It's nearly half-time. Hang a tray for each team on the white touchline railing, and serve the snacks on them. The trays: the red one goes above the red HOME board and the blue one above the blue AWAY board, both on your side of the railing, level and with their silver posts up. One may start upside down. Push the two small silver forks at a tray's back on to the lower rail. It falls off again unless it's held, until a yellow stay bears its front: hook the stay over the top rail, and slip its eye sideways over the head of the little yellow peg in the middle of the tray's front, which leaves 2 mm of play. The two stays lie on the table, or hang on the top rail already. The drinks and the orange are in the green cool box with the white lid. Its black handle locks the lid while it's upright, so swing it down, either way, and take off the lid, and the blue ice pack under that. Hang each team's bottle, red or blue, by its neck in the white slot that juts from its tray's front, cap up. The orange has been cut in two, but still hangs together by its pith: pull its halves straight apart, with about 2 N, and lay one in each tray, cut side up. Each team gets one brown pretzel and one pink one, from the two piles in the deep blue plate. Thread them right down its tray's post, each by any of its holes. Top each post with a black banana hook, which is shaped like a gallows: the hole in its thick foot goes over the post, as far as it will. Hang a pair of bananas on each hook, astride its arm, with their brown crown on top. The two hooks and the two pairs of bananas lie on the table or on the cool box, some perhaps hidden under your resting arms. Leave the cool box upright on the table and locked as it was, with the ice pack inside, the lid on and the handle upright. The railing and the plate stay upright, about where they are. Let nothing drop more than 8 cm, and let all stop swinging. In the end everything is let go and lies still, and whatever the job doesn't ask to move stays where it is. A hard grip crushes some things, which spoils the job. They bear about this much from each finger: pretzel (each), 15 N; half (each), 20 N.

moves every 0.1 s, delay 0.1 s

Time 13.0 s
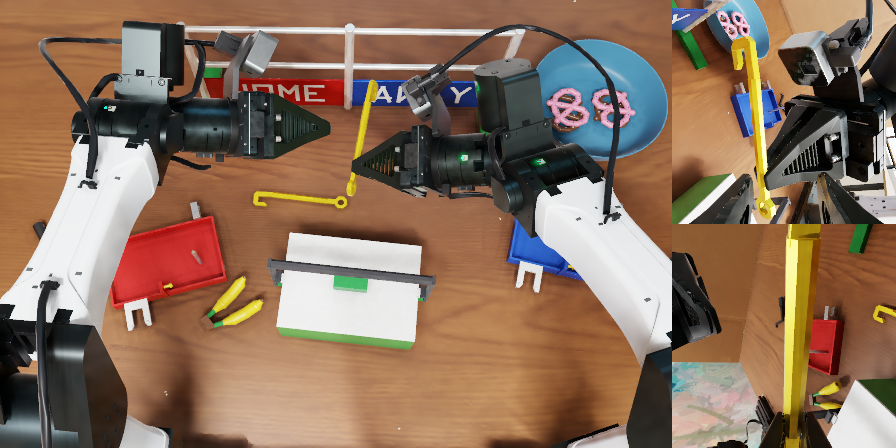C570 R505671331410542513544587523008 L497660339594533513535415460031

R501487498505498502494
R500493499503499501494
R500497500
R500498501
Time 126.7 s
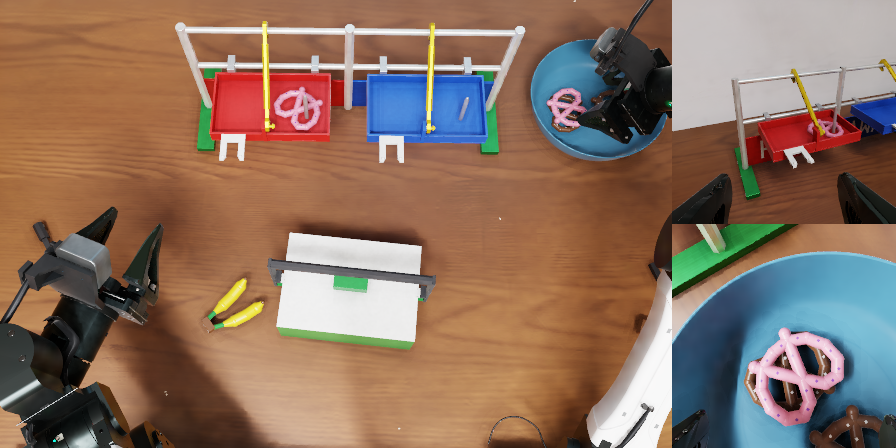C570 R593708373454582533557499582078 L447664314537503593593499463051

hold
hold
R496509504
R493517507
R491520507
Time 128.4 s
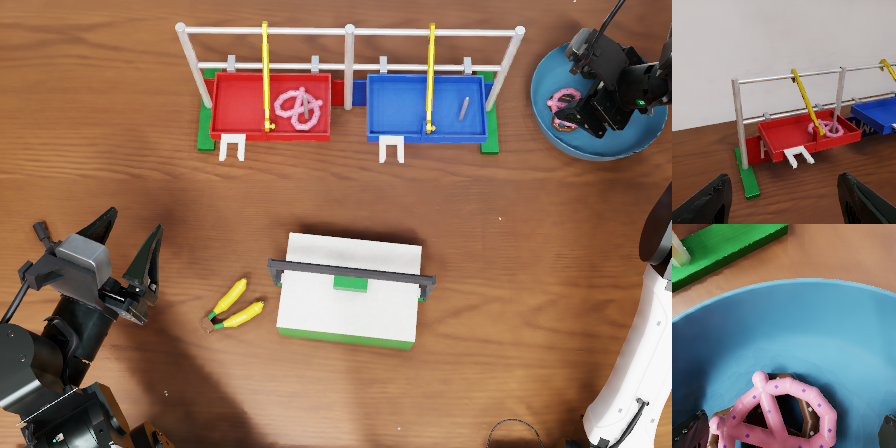C570 R588716379454581537555493583078 L447664314537503593593499463051

R497514492494502500500
R497514493494502500500
R497513493494502500500
R498512493495501500500
R498508494496501500500
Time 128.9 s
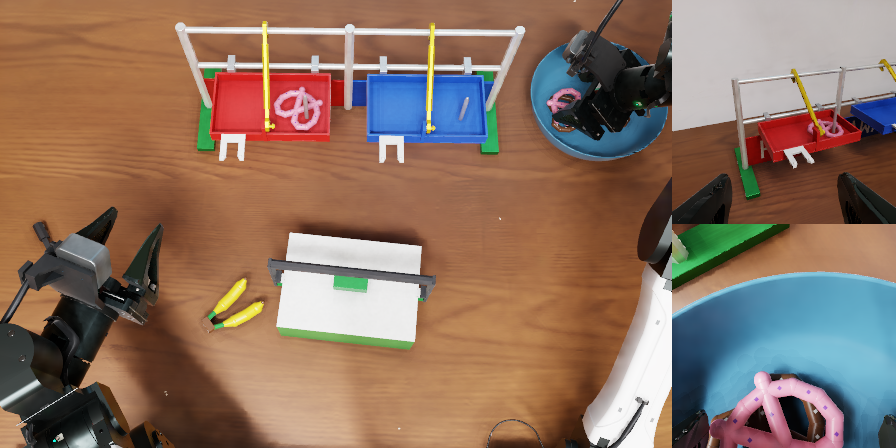C570 R587718379455582535556495583078 L447664314537503593593499463051

R500505496
R500502498
hold
hold
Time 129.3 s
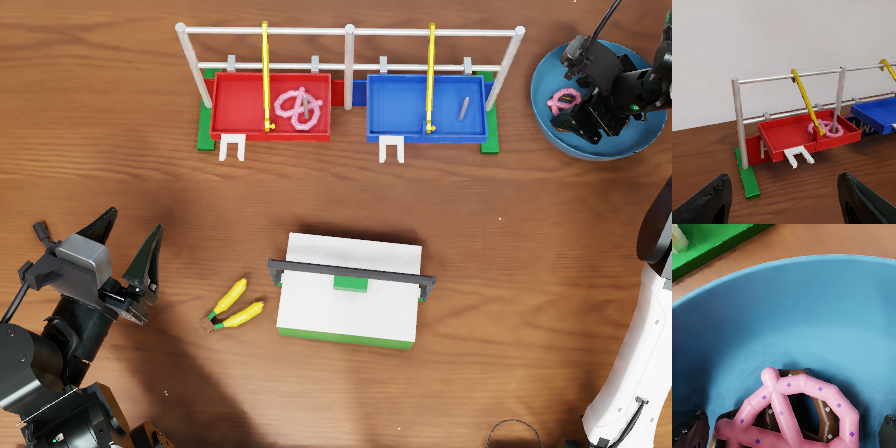C570 R587720378455583534557497582078 L447664314537503593593499463051

hold
R499500500500500501495
R499500500500500501495
R499500500500500500495
R499499500500500500495
R500499500501500500495
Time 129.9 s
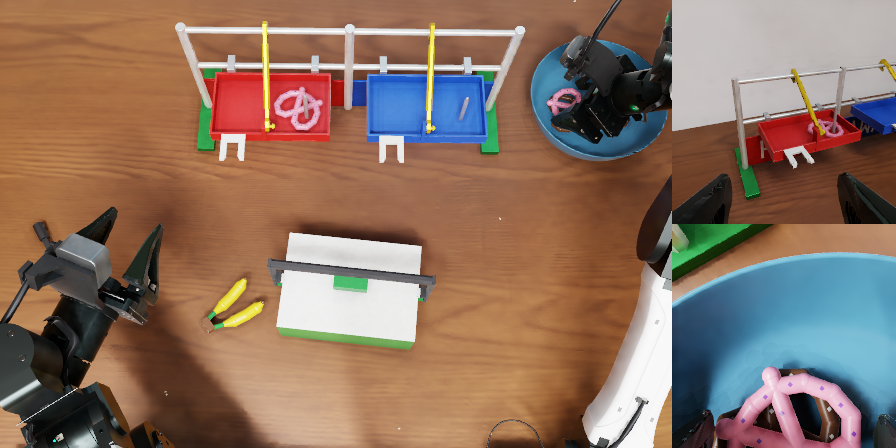C570 R587720378455583534557497582071 L447664314537503593593499463051

R500499501501500500495
hold
R501497501
R501497501
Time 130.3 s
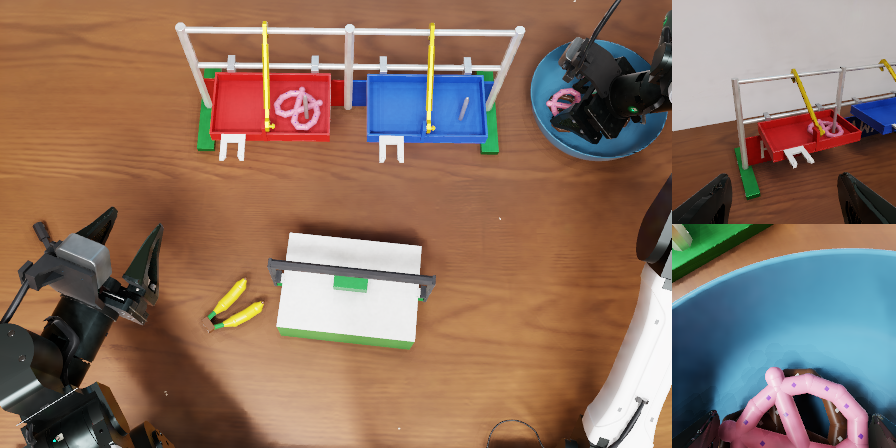C570 R587720377455583533557498582067 L447664314537503593593499463051

R501497501
R501497501
R501497501
R501498501
R501498501
R501498501
R501498501
R501498501
R501498501
R501498501
R501498501
R500498501
R500498501
R501498500
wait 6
R500479504502500500500
R501460508505500499500
R493443500506499499500
R486430493507499500500
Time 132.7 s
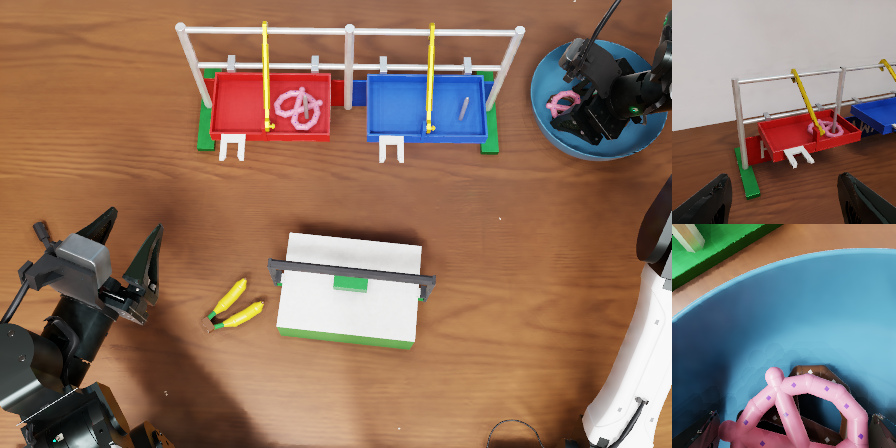C570 R586717376454583532557500582067 L447664314537503593593499463051

R477425483508500501500
R469433477507500502500
R463442477504500503500
R461446481504501503500
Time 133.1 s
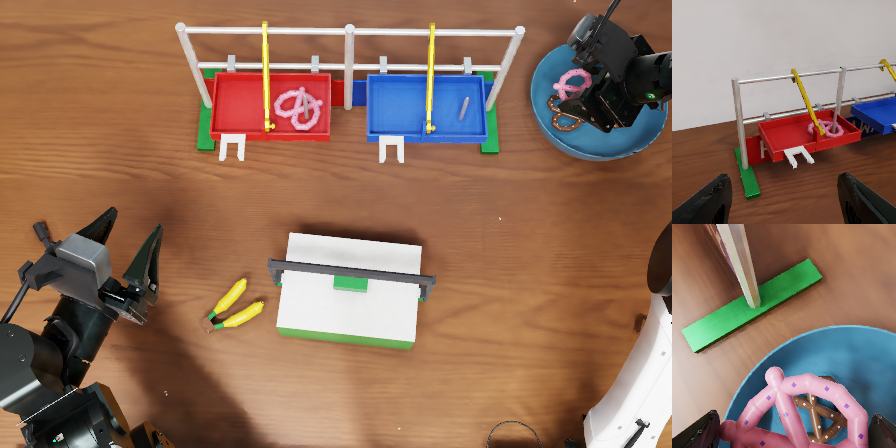C570 R580695370455581538556492582067 L447664314537503593593499463051

R458448481500502501500
R456449480497502499500
R457463484494504497500
R460474492494506496500
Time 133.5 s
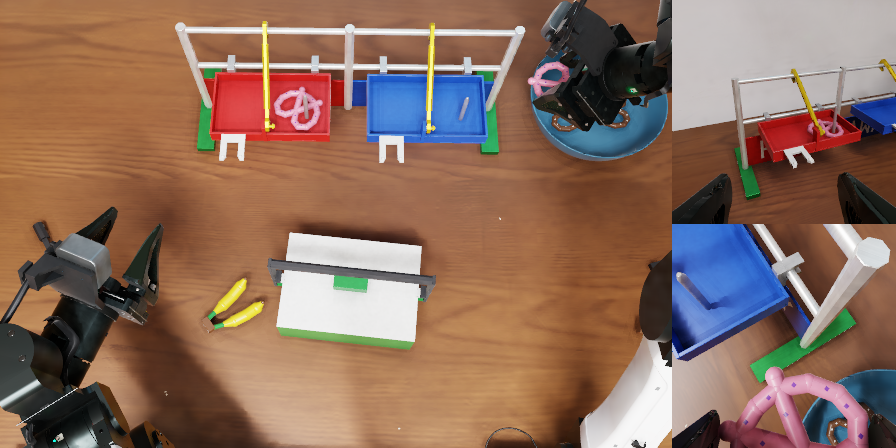C570 R566680362455582536555494583067 L447664314537503593593499463051

R466481496493508497500
R467487504496509499500
R469490511499509500500
R471493513500509501500
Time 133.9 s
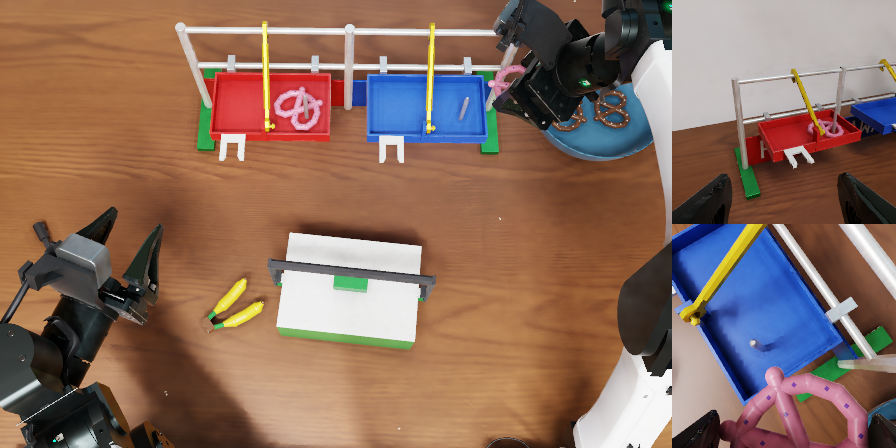C570 R552677360458585531558499582067 L447664314537503593593499463051

R476494513500508501500
R482498512500507502500
R486501512501506502500
R489505510500504501500
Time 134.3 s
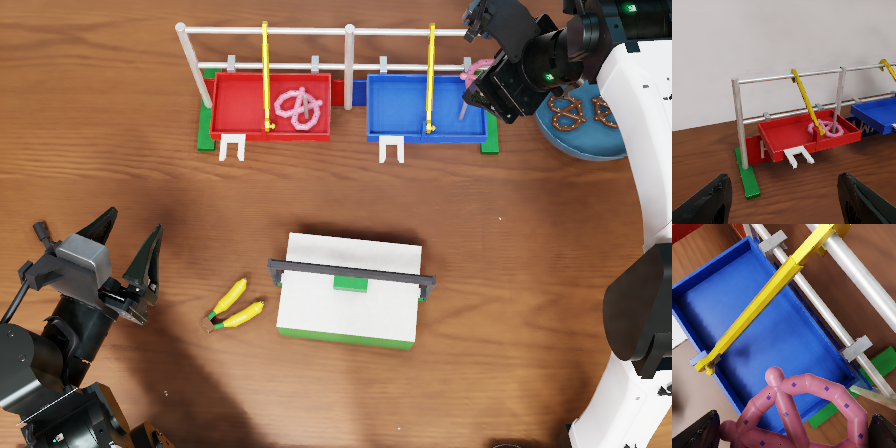C570 R544676362459585534562499579067 L447664314537503593593499463051

R490509506498503501500
R491512504498503501500
R491514504498502500500
R491515503497502500500
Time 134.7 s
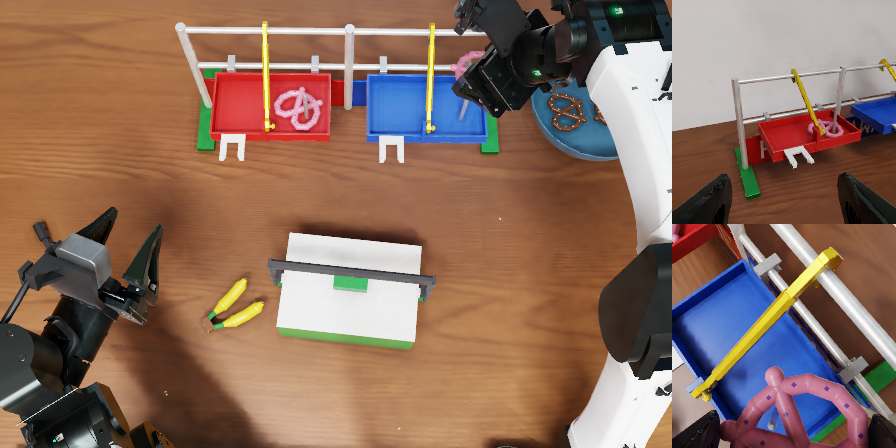C570 R542676364458583536564498577067 L447664314537503593593499463051

R491512504
R493512503
R496511502497502500500
R497510502
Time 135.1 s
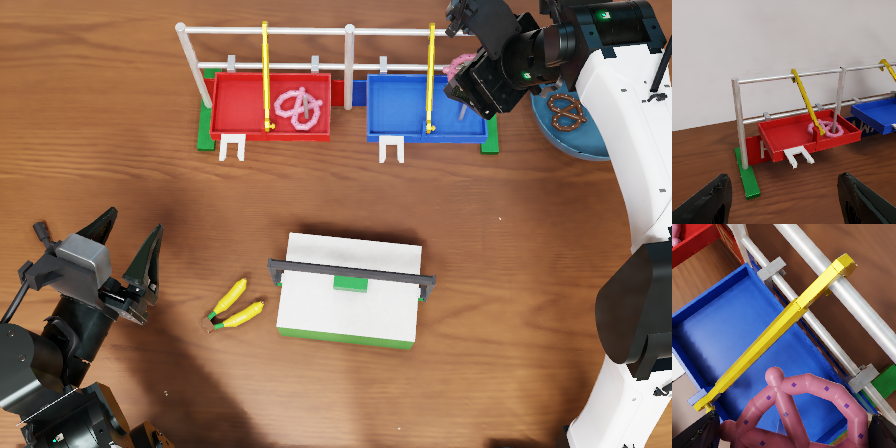C570 R540677364458583536564499577067 L447664314537503593593499463051

R498509503
R498509503
R498509503
R498508503
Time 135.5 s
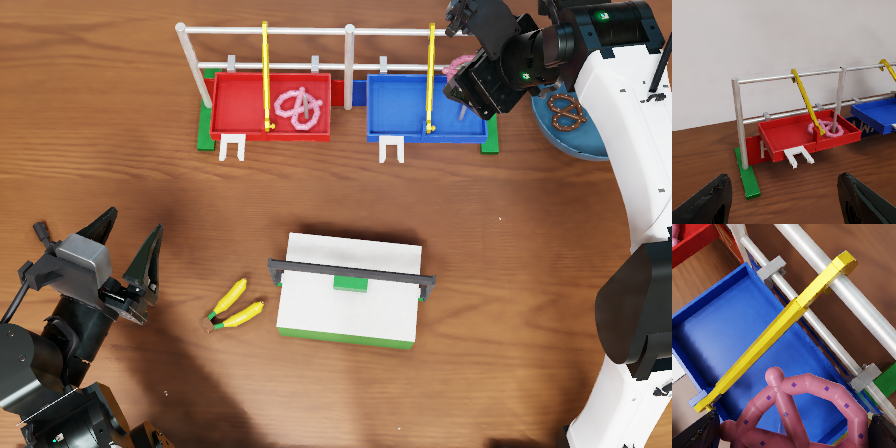C570 R540678364458583536565499576067 L447664314537503593593499463051

R499508502
R499505502
hold
R500499501
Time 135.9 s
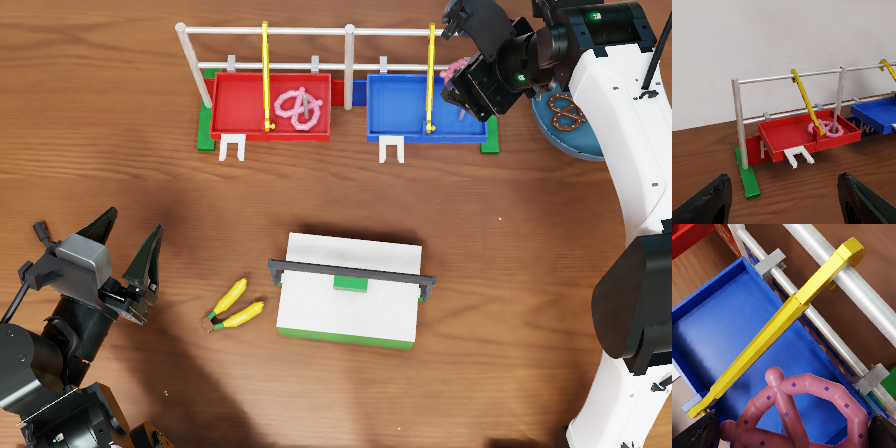C570 R539680364459584535566501576067 L447664314537503593593499463051

R500498501
R500498501
R500498501
R500498501
R500498501
hold
hold
hold
R500498501
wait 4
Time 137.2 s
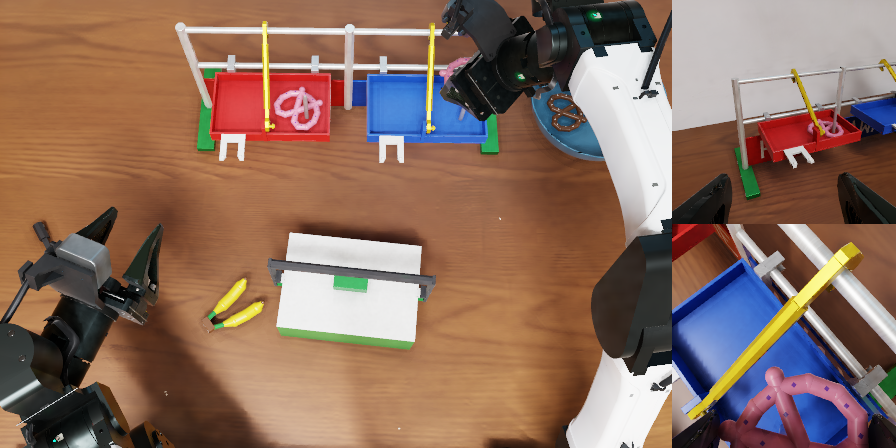C570 R539680365459584535566500576067 L447664314537503593593499463051

hold
R502503500501500500500
R504506501502501501500
R504509499
R504512493
R503510492
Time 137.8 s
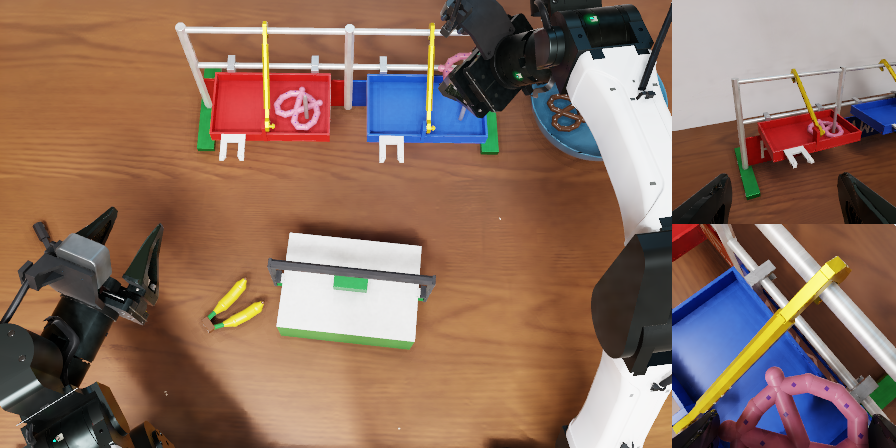C570 R539681367459583538566498575067 L447664314537503593593499463051

R502509493
R502510492
R502510493
R503514493
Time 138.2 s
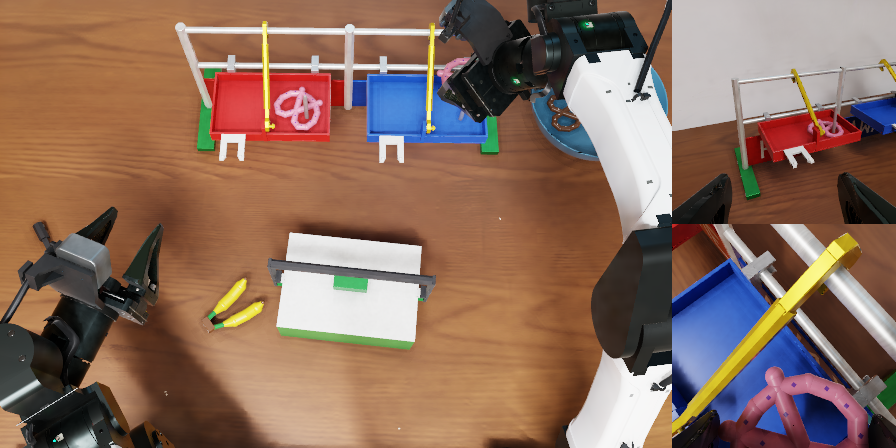C570 R539684367459583538566498575067 L447664314537503593593499463051

R503517493
R502514492
R503513494
R503512494
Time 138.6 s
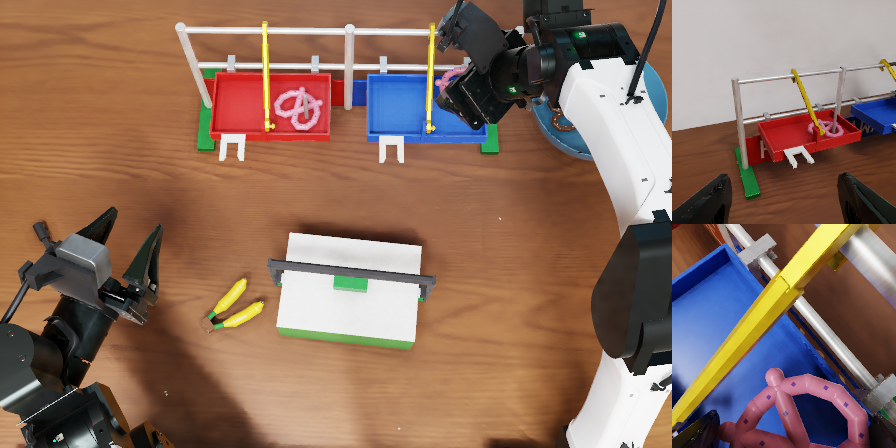C570 R539688366458583537565499576067 L447664314537503593593499463051

R503513494
R503509494
R503509494
R502510494
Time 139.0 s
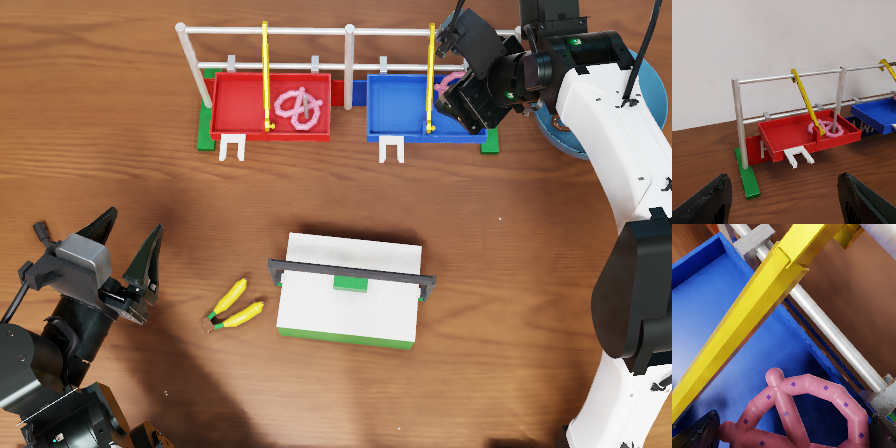C570 R539690366458583537565499576067 L447664314537503593593499463051

R503512494
R503513494
R503511494
R503508494
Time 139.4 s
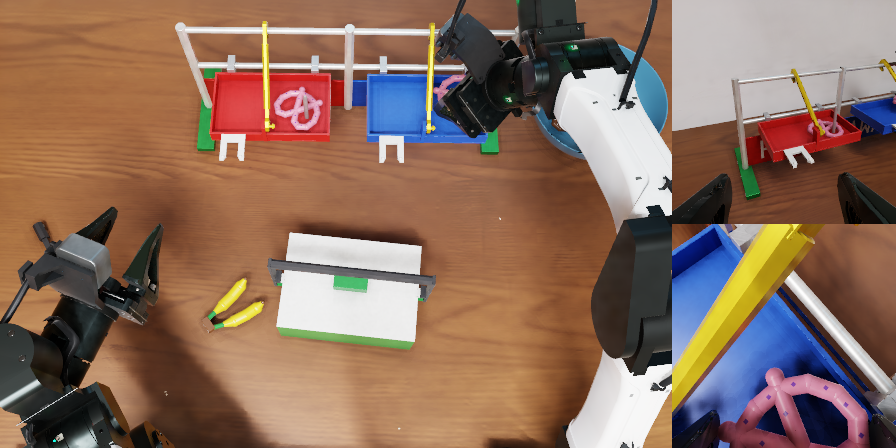C570 R539693366458583538566498576067 L447664314537503593593499463051

R503506494
R503506494
R502506494
R503506494
R502504495
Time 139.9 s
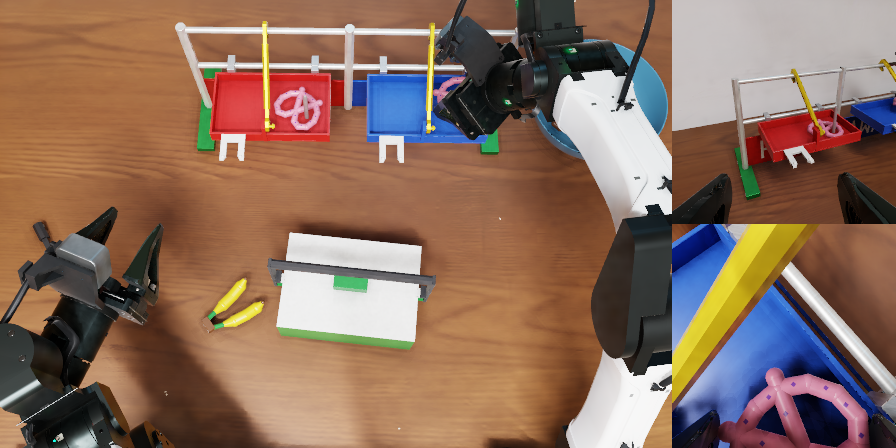C570 R539694366458583537566499576067 L447664314537503593593499463051

R502501496
R502499498
R502498498
R503498498
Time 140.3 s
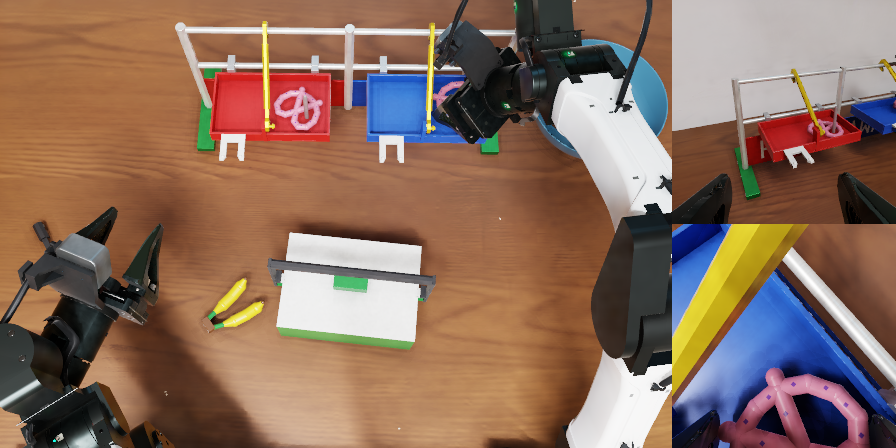C570 R539695365458583537565500576067 L447664314537503593593499463051

R503498498
R503498499
R502498500
R502498500
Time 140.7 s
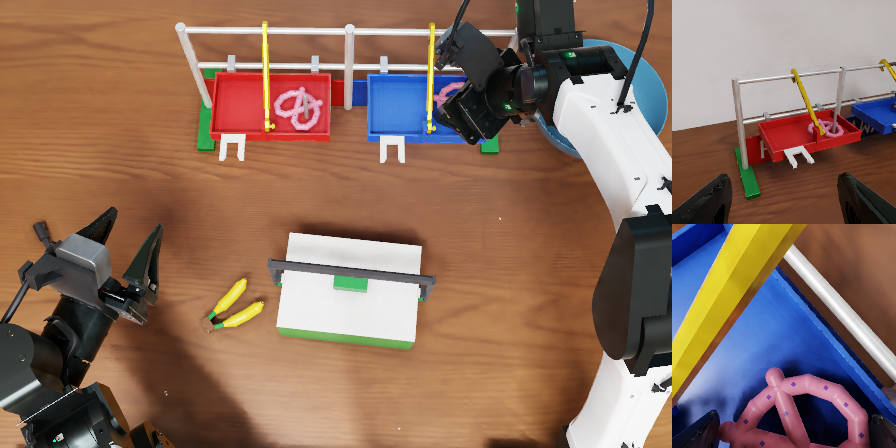C570 R539695365458583537565500576067 L447664314537503593593499463051

R502498500
R501498500
hold
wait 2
R500499500500500499510
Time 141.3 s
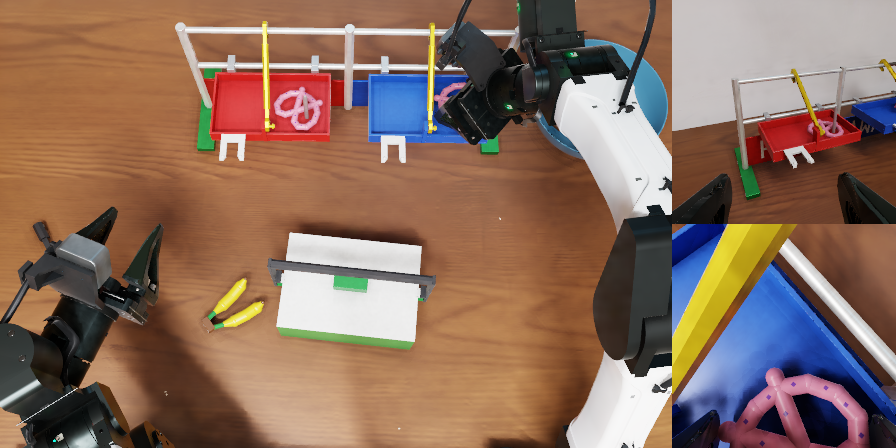C570 R539695365458583536566500575067 L447664314537503593593499463051

R500499501500500500510
R500499501501500500506
hold
hold
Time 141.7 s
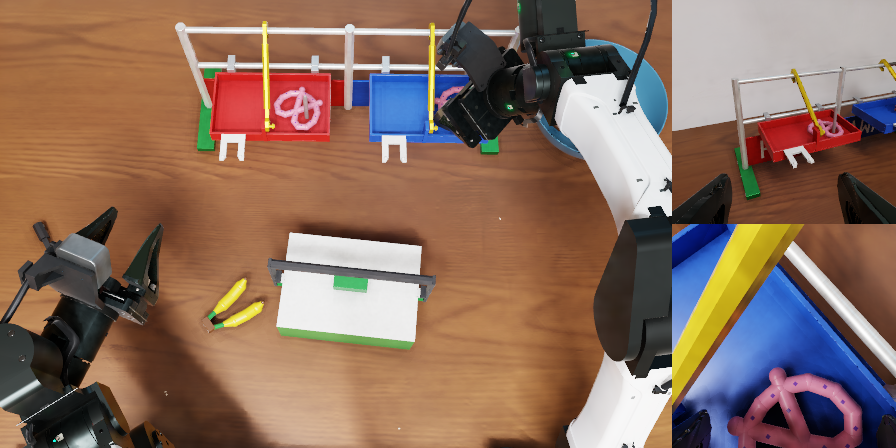C570 R539694364458583536566500575076 L447664314537503593593499463051

hold
R505489500502501500500
R510478499503502500500
R514470493502503500500
R514466490501504500500
R512468490498509500500
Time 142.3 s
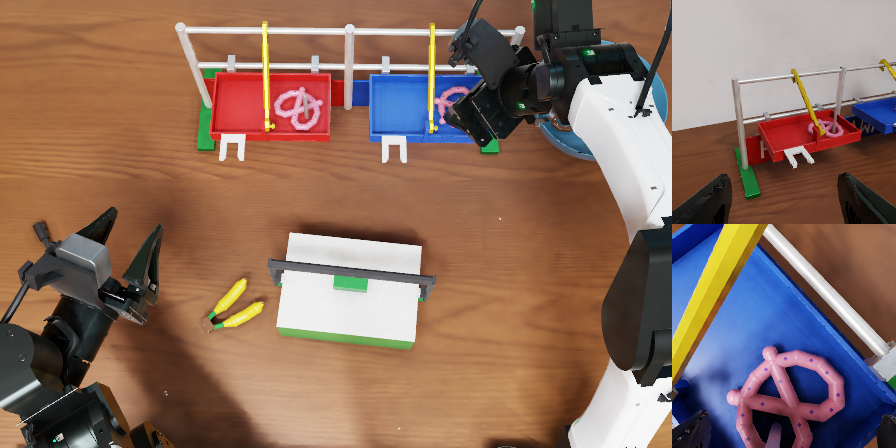C570 R543690362460584537568500573076 L447664314537503593593499463051

R512472491496514500500
R514475495496519500500
R515477497496522500500
R516480499495524500500
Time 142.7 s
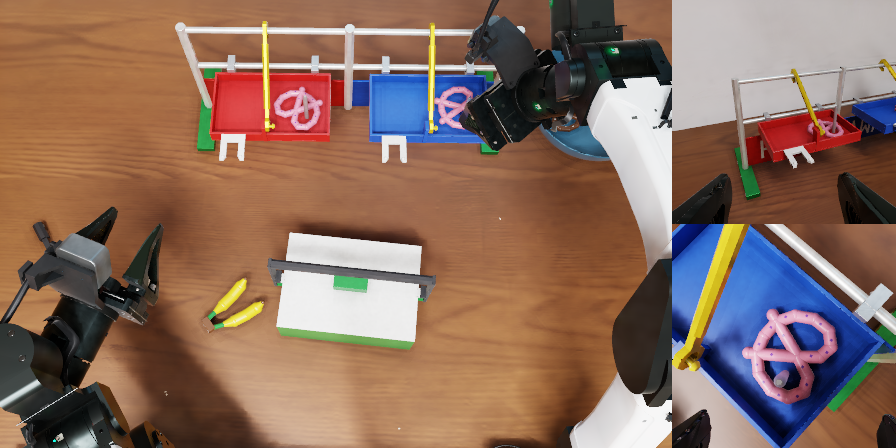C570 R548685357467587536577503564076 L447664314537503593593499463051

R517483500495525500500
R517486502495525500500
R518488503496525500500
R517489505497525500500
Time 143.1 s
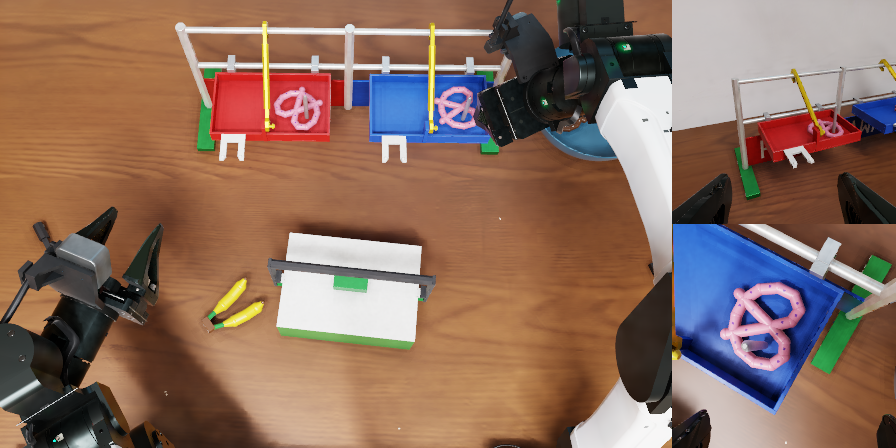C570 R553683355477591535590506544076 L447664314537503593593499463051

R518492505496526500500
R518493505496526500500
R518495506497526499500
R518500507496526499500
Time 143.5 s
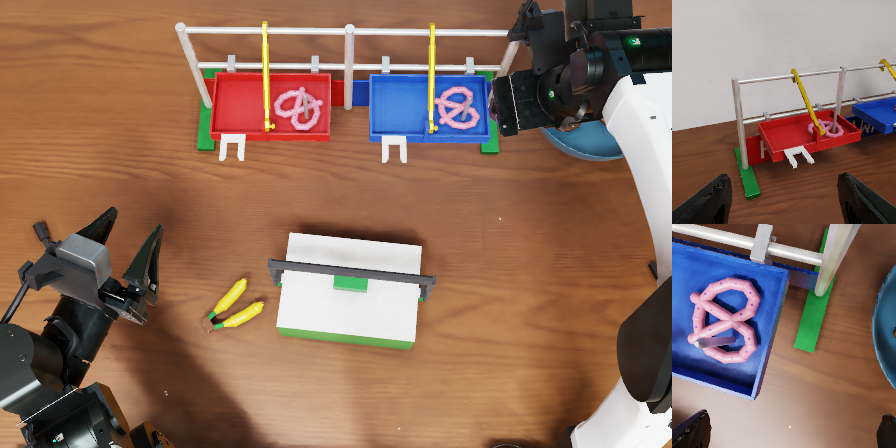C570 R558681355487593534598507520076 L447664314537503593593499463051

R518503507496526499500
R518506508496526499500
R518511507495526498500
R519513507495526498500
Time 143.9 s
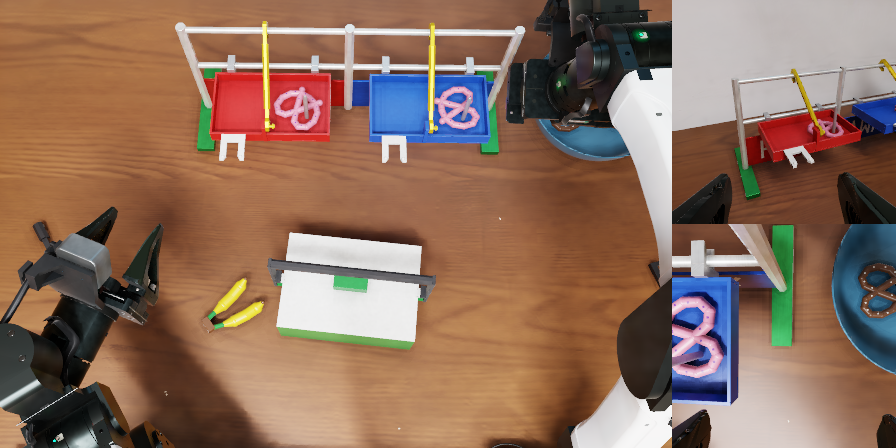C570 R564680355498594533600505492076 L447664314537503593593499463051

R519512508496527498500
R520511508497527497500
R520511508497527497500
R520511508498527497500
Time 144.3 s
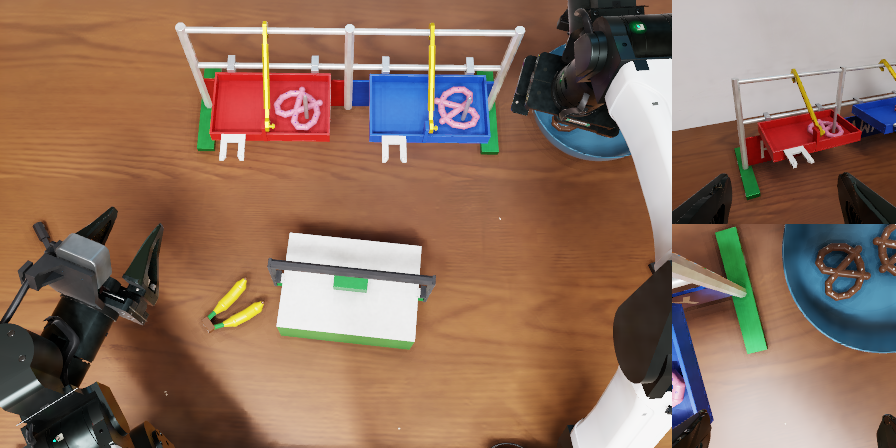C570 R568682356507595529596502471076 L447664314537503593593499463051

R520511509499527496500
R520511509499527496500
R520511510499527495500
R521512511500527495500
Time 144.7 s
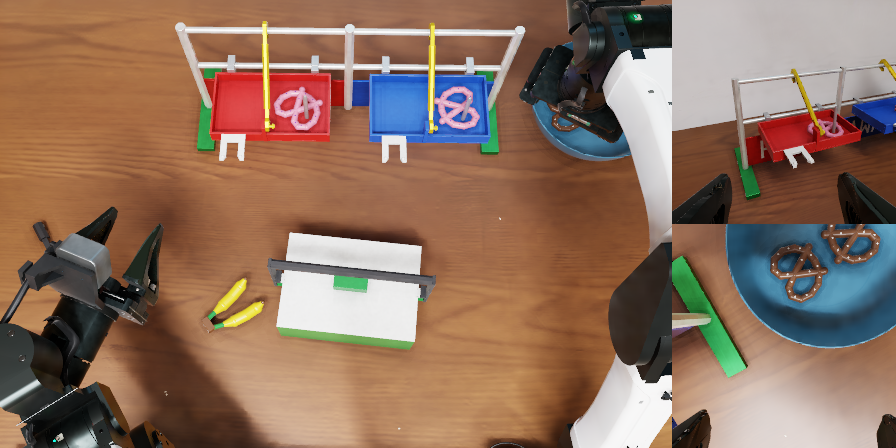C570 R574684357517595524585498447076 L447664314537503593593499463051

R521513512501526494500
R521514513502526494500
R522514514503526493500
R523516517503527492500
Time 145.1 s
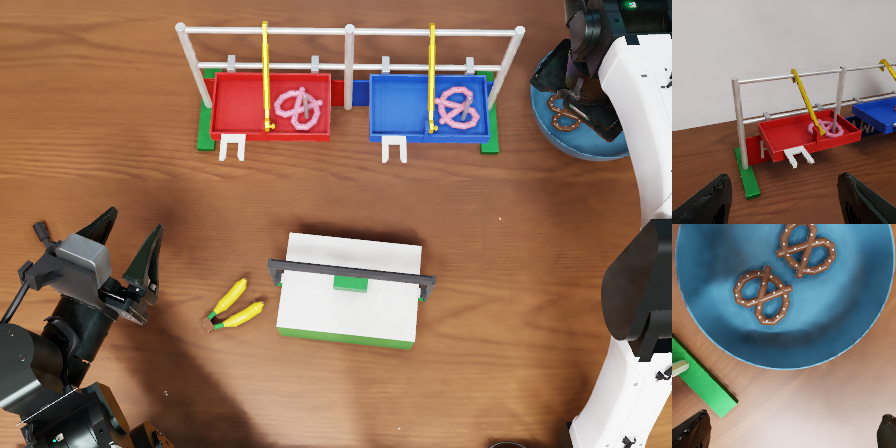C570 R580687360527594520569495428076 L447664314537503593593499463051

R523519520503527492500
R525525525505527491500
R526530528506527490500
R526533527505526489500
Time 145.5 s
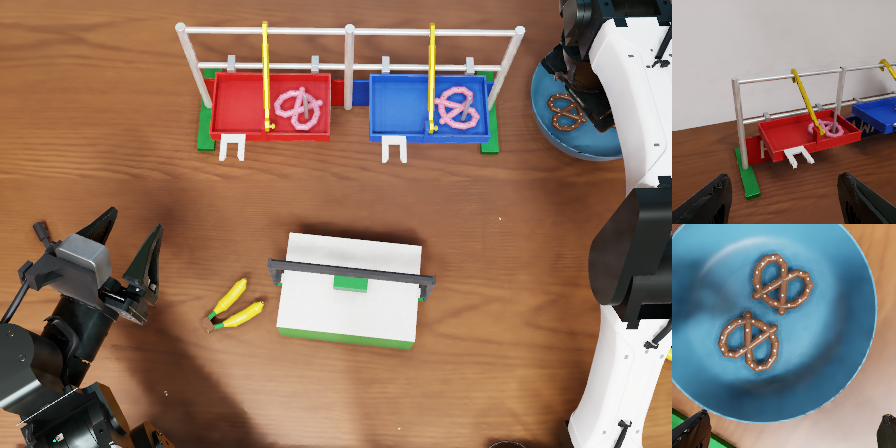C570 R586692367538591515548494413076 L447664314537503593593499463051

R524534523505523490500
R521532519505519491500
R515522513503514493500
R514518510502510494500
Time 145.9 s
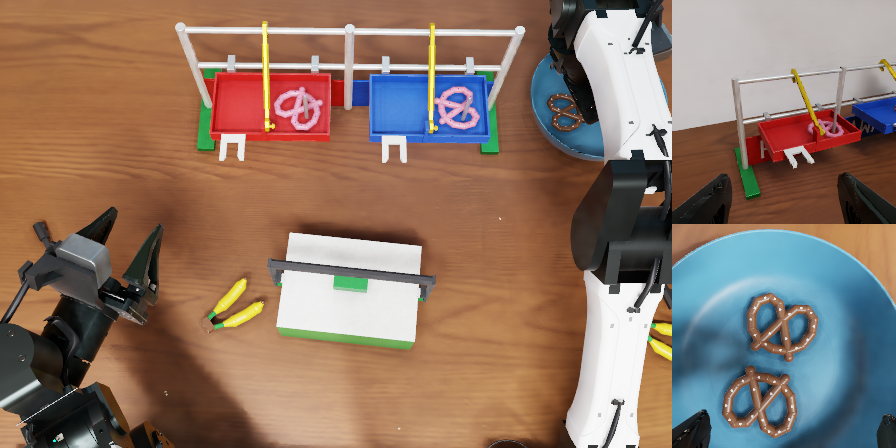C570 R593701374548587510529495404076 L447664314537503593593499463051

R512518509502507495500
R512521507501506495500
R511522507501505496500
R509521506500504496500
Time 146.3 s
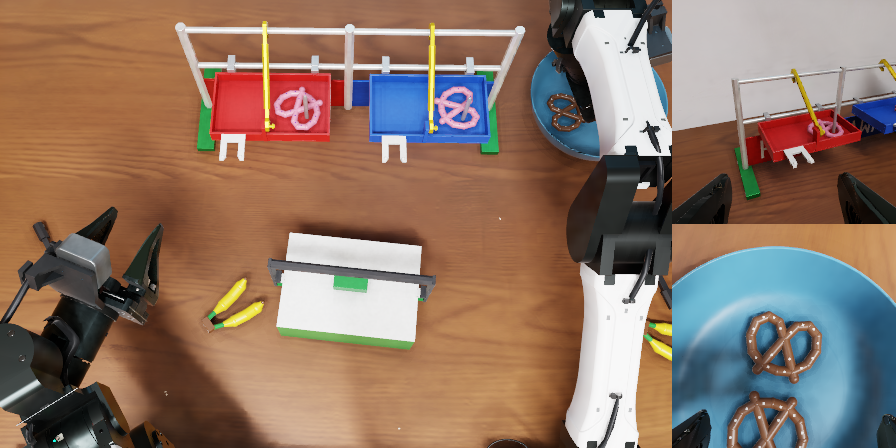C570 R596704376552585509522497402076 L447664314537503593593499463051

R508519505500503497500
R508519505499503497500
R508520504499503497500
R507521504499503497500
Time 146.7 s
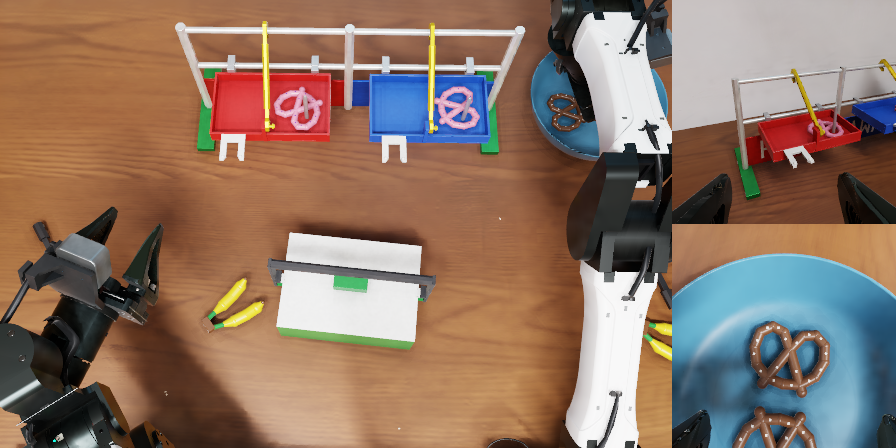C570 R598706377553584509519499402076 L447664314537503593593499463051

R505518503499502497500
R504515502498501497500
R504515501498501498500
R503515501498501498500
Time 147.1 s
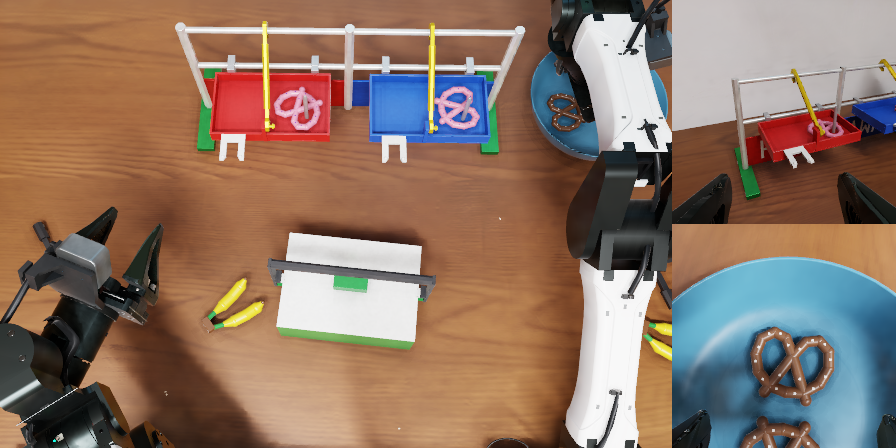C570 R598707378554584510518500402076 L447664314537503593593499463051

R503515500497501498500
R503515500497501498500
R502512501
R501505501
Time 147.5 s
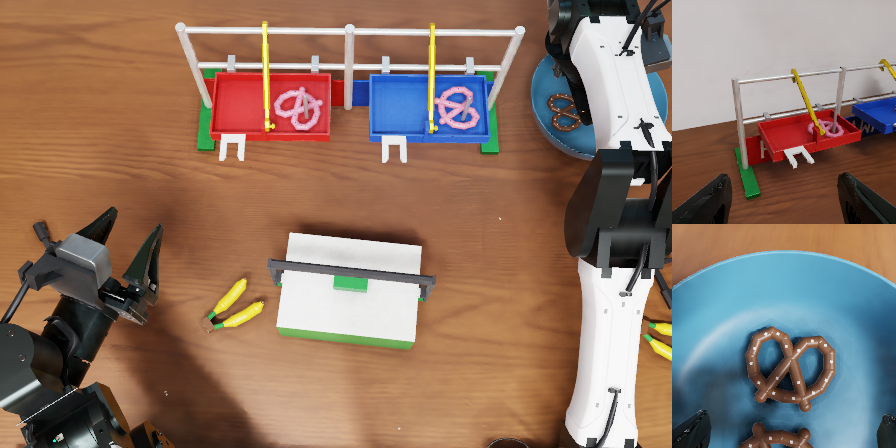C570 R599710378555583508518497402076 L447664314537503593593499463051

R501498501
R500496501
R500498500
hold
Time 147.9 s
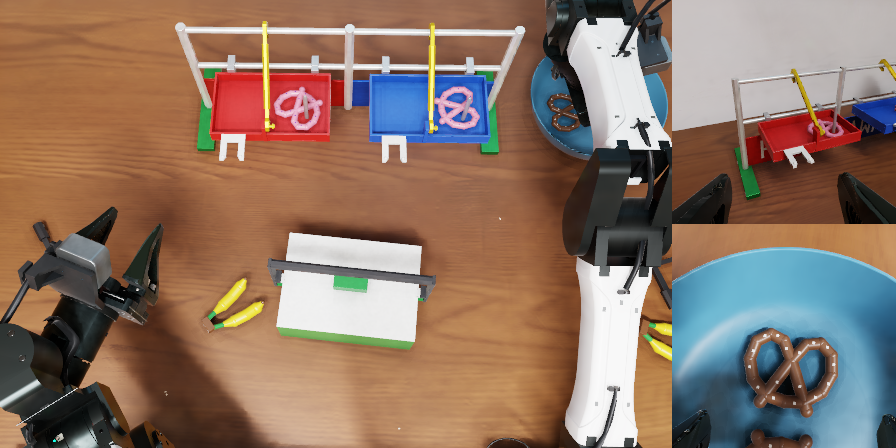C570 R599711378555583507517497402076 L447664314537503593593499463051

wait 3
R506508501
R511516502501499499500
R513519500
R513521493496498500500
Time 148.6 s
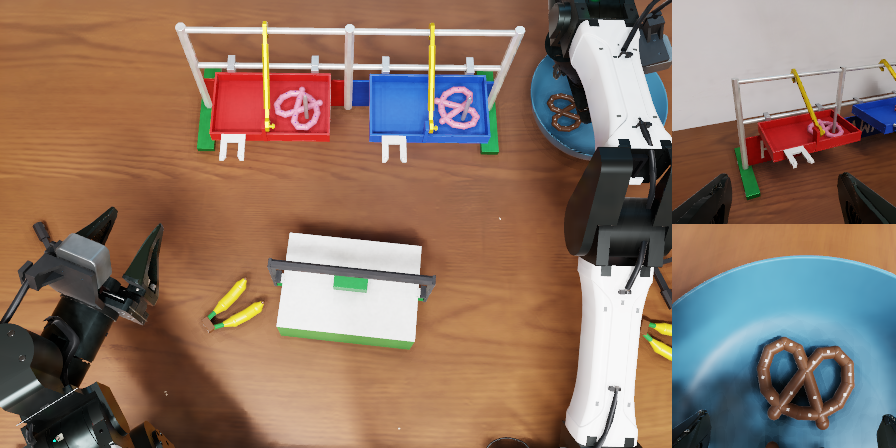C570 R601713380556582510516501401076 L447664314537503593593499463051

R510514496497497500500
R507511497497497500500
R505509497497497500500
R504510497497498500500
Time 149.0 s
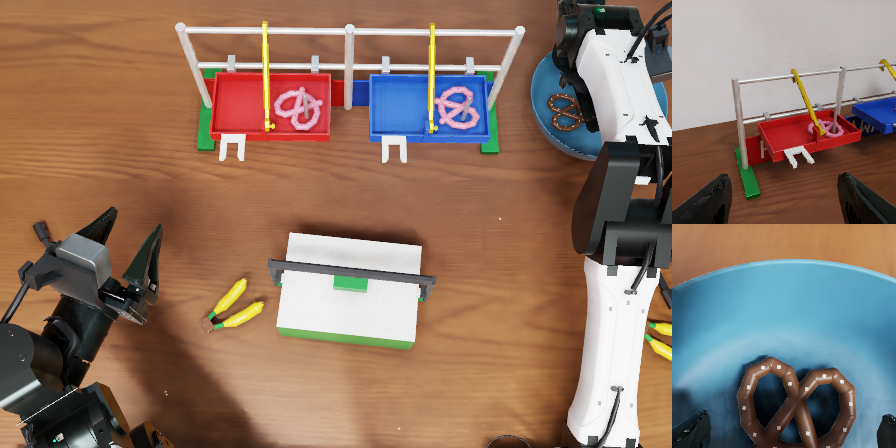C570 R605717380556582510516500401076 L447664314537503593593499463051

R504512496497498500500
R505514496497498500500
R505517495496498500500
R505516495495498501500
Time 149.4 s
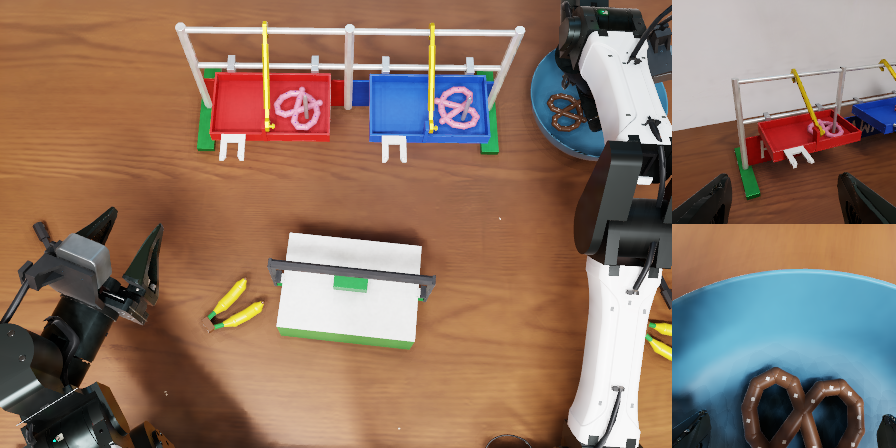C570 R606718381557582511516502401076 L447664314537503593593499463051

R503515495495498501500
R501514495496498501500
R499511496496498501500
R499510497497497501500
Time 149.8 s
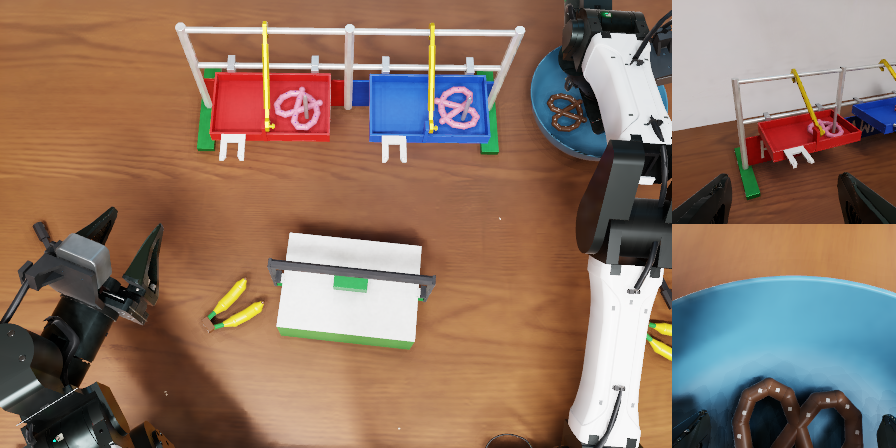C570 R608720380557582510516501401076 L447664314537503593593499463051

R499510497497497501500
R499510496496498501500
R498508495497498501500
R499507497
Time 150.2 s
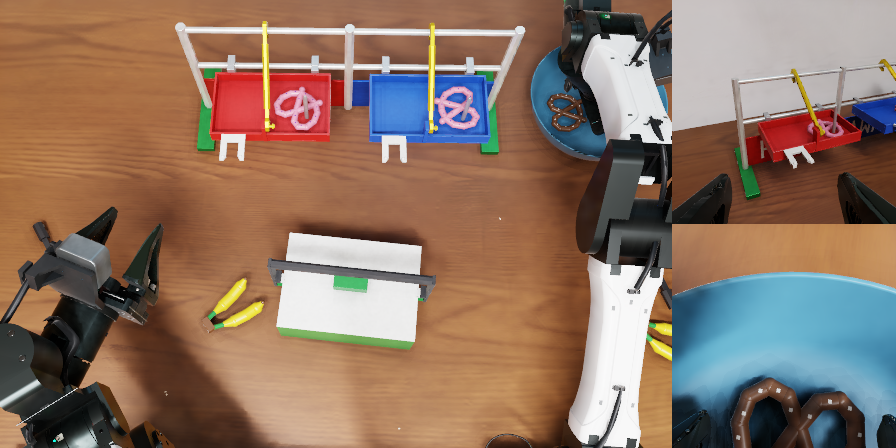C570 R608720380557582510517500402076 L447664314537503593593499463051

R499506497
hold
hold
hold
R499499500
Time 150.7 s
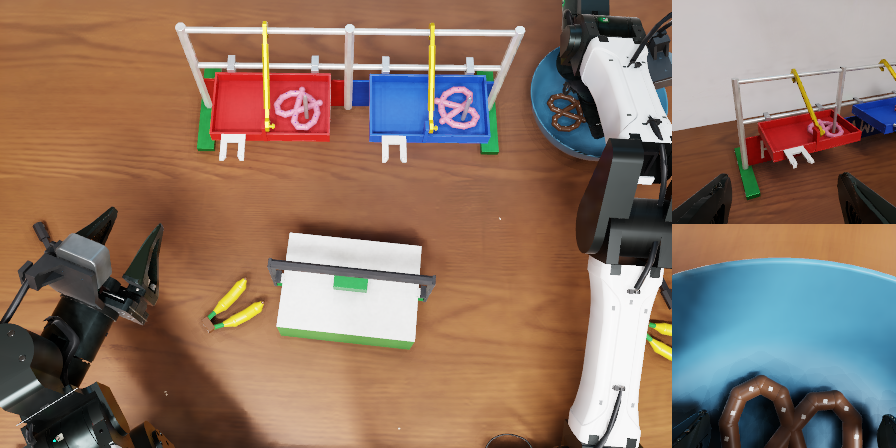C570 R607722380556582509518498402076 L447664314537503593593499463051

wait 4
R499499499500500501495
R499499499499500501495
R499499499499500500495
R500499500500500500495
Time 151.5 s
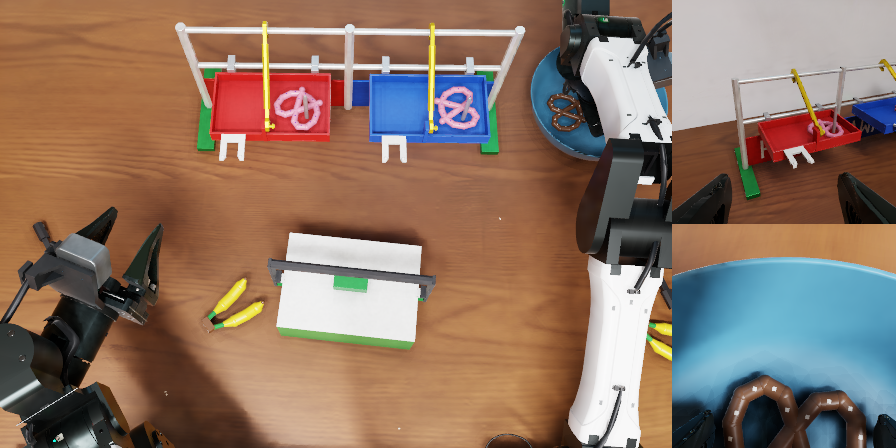C570 R607722380556582509518499402071 L447664314537503593593499463051

R500499500500500500495
R500499500500500500495
hold
hold
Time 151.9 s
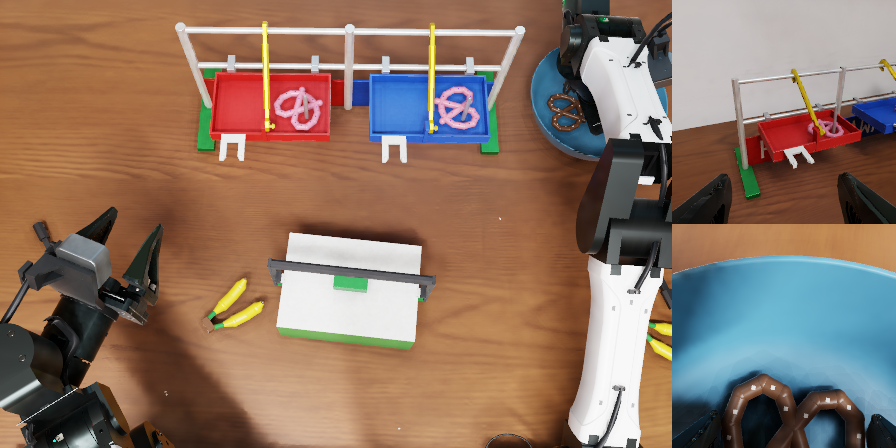C570 R607722380556582509518499402066 L447664314537503593593499463051

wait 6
R497481504502500500500
R494462508505499500500
R485449500506499500500
R478439490506499499500
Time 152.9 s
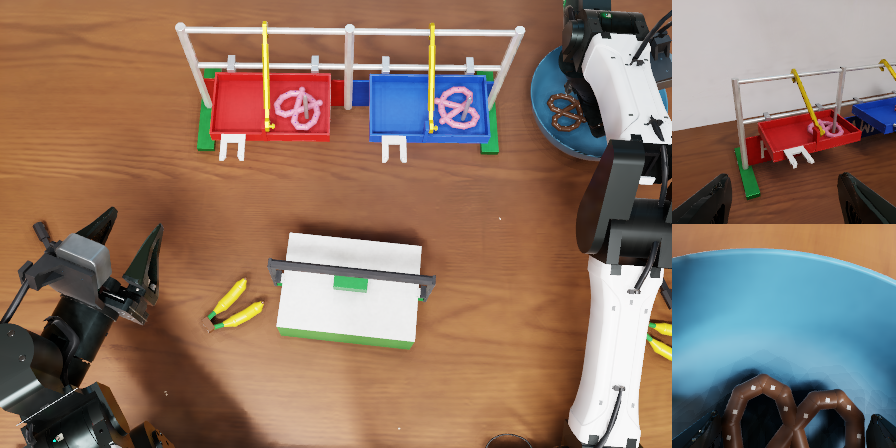C570 R606720377554584505519494402066 L447664314537503593593499463051

R471434478507500500500
R464436474509500501500
R458445474511500503500
R456453474512501504500
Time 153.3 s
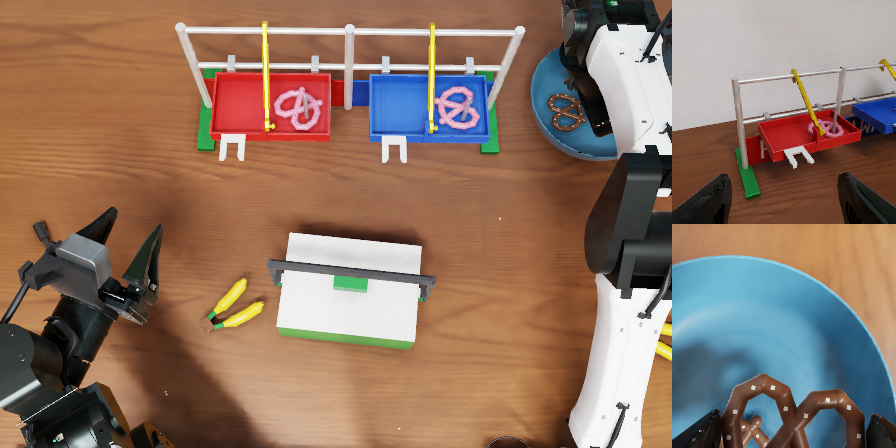C570 R598704368552585507521496402066 L447664314537503593593499463051

R455462482513502504500
R456466490513503505500
R461471495513503505500
R461474498513504506500
